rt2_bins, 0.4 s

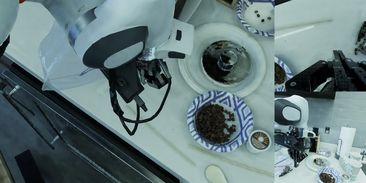R 498 6 87, 1 0 -100, -8 100 0, 5. Camera 297 -290 836, 21 34 -92, 85 -52 0

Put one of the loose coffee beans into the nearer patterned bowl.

0 150 88 133 128 128 128 255
